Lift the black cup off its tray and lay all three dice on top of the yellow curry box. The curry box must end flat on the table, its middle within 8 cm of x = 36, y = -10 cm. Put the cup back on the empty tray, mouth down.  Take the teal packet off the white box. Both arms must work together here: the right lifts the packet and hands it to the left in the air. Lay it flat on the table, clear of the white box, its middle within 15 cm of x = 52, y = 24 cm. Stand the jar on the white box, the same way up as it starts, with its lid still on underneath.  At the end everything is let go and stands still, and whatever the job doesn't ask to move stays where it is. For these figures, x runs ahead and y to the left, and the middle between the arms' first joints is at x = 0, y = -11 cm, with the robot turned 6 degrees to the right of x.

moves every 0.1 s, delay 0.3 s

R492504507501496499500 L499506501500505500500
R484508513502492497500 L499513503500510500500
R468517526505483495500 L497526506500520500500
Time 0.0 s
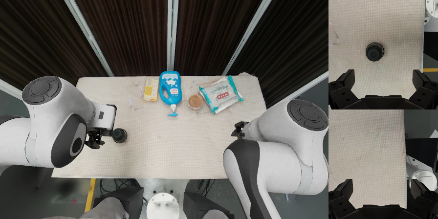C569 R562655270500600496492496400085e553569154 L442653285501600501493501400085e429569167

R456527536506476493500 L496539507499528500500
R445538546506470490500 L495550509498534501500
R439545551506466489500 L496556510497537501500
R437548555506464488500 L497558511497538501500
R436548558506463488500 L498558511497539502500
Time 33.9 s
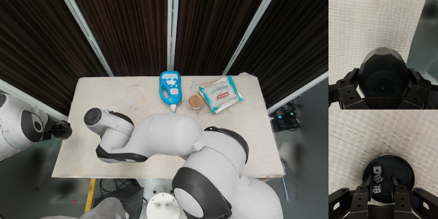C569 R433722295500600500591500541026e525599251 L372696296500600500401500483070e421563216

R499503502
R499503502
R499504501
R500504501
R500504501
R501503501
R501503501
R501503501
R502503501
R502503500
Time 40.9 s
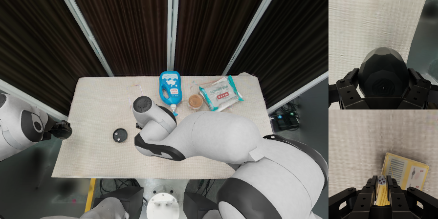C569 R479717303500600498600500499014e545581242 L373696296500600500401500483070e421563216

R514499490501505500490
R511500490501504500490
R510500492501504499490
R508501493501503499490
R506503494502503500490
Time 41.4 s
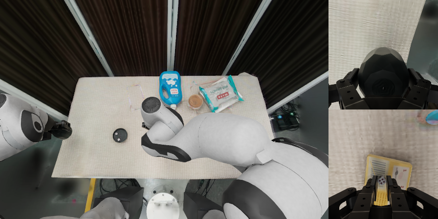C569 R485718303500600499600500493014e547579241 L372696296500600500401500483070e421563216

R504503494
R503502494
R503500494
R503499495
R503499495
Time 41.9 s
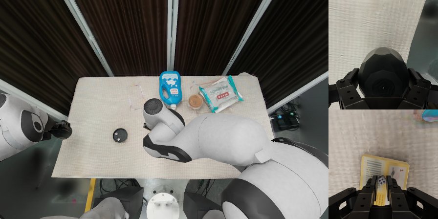C569 R487720303499600499600501491014e547580241 L372696296500600500401500483070e421563216

R503499495
R503499495
R503499495
R503499495
R503499495
R504499495
R504499495
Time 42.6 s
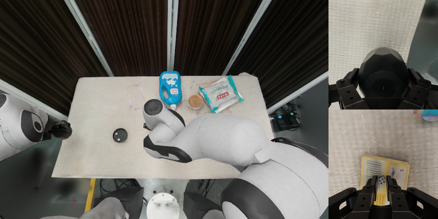C569 R487720303499600500599501490014e547580241 L373696296500600500401500483070e421563216

R504499495500500499514
R504499495500500499506
R504499495500500499506
R503498495
R503497497
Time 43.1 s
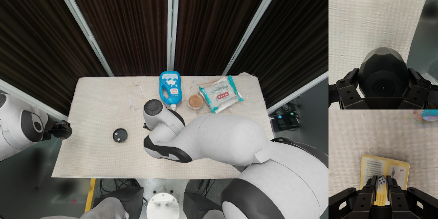C569 R487720303499600500599501490018e547580241 L372696296500600500401500483070e421563216

R502496499
R502496500
R502496500
R502496500
R502496500
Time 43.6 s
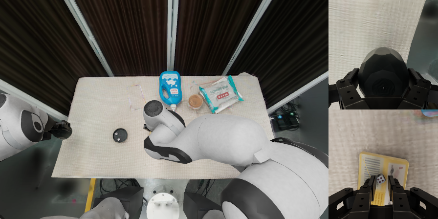C569 R487721301500600499599500490020e547579241 L372696296500600500401500483070e421563216

R502496500
R499486499
R497476499
R478474495501503500500
R460476490500506500500
R443483485498508499500
R432490484497508499500
R426494486496508499500
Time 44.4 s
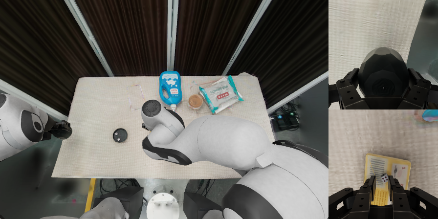C569 R484717302499600502599501489020e546578239 L372696296500600500401500483070e421563216

R424499490496509500500
R425505493495509501500
R426509496495510501500
R433512497495509500500
R438512498495508500500
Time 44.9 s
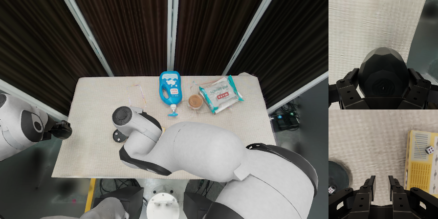C569 R460711295500600504598501480020e536579237 L372696296500600500401500483070e421563216

R454515501495506500500
R467518503496505500500
R481521505496503499500
R490522505497502499500
R494517505497501499500
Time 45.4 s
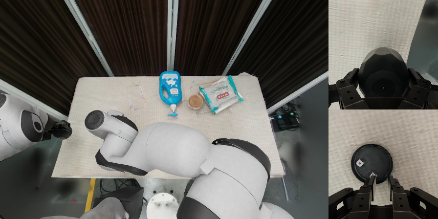C569 R438713292499600503596502471020e526587241 L372696296500600500401500483070e421563216

R494511505
R493506505
R493504505
R494503504
R494504504
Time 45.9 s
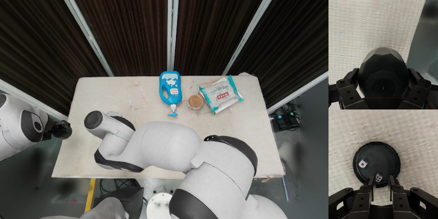C569 R436718292500600501595500469020e523591243 L372696296500600500401500483070e421563216

R495504503
R496504502
R497504502
R497503502
R497503502
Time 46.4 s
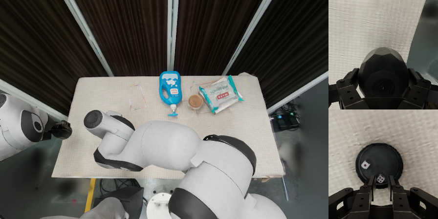C569 R435718292499600501595501469020e523591243 L372696296500600500401500483070e421563216

R497502501
R498501500
hold
hold
hold
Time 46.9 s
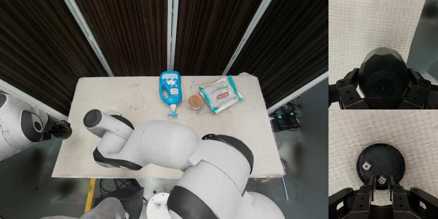C569 R435719293500600500595500469020e522592244 L372696296500600500401500483070e421563216

R499501501499498500506
R498502502499495500506
R498504502499495500505
R498505502499494500500
R498506501499495500500
R498506500500496500500
R498506500500497500500
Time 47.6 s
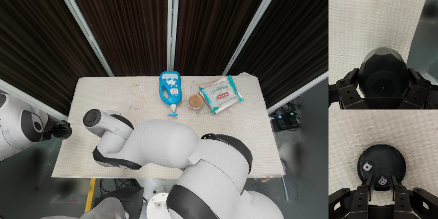C569 R435719293500600500595500470026e522593245 L372696296500600500401500483070e421563216

R498505500500497500500
R499505501
R499505502
R501505502
R501505501
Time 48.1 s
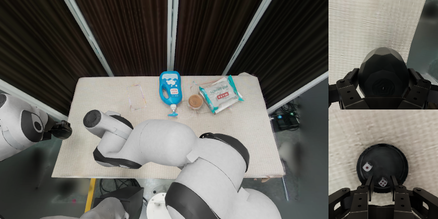C569 R434721293501600500596499472026e521595245 L372696296500600500401500483070e421563216

R501504501
R500503501
R499502501
hold
hold
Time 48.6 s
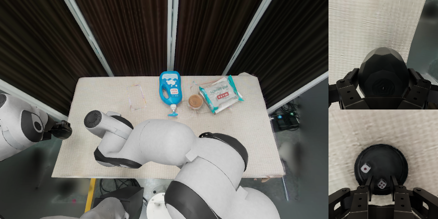C569 R435723293501600500596499473026e521595246 L372696296500600500401500483070e421563216

hold
hold
hold
hold
hold
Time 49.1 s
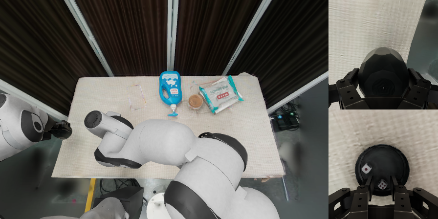C569 R434723293501600500596499474026e521595246 L372696296500600500401500483070e421563216

hold
R501499499499500501474
R501499499499500501474
R501499499499500500476
R502500499499501500486
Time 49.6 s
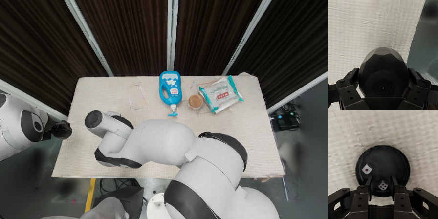C569 R434723293500600500597500474025e521596246 L372696296500600500401500483070e421563216

R502500499499501500486
R502500499499501500486
R502500498
R502500498
R502500498
R502500498
R502489498
R503479497
R512470497499503500490
R521463496499506500490
R537467494499510499490
R551475492499513499490
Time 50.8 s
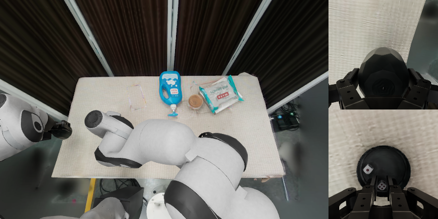C569 R434722294500600501597500474014e521595246 L372696296500600500401500483070e421563216

R558484489499515498490
R560489488499517499490
R559491488499517500490
R558491489500518500490
R543491490500514500490
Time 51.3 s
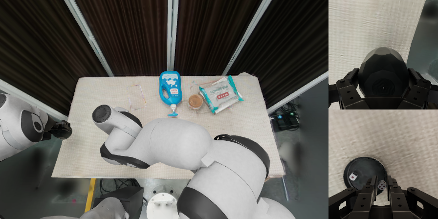C569 R445716296500600500593500464014e528587243 L372696296500600500401500483070e421563216

R543490490501514499490
R544490490501515500490
R549490490501517500490
R541490491501514500490
R542490491501514499490
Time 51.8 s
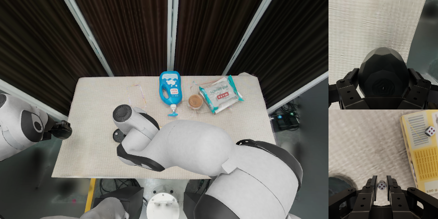C569 R462716295500600499587500450014e535581239 L372696296500600500401500483070e421563216

R539490491500514499490
R537491491500514500490
R535491492501513500490
R526491492501510500490
R520496492501508500490
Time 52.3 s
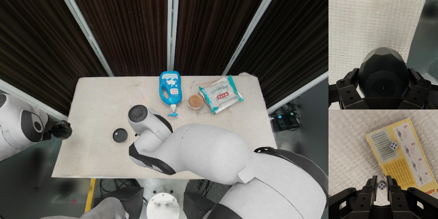C569 R476716295500600499579499438014e539577235 L372696296500600500401500483070e421563216

R514500492501507500490
R511503492500506500490
R510504493500506500490
R509505494500505500490
R506506495501505500490
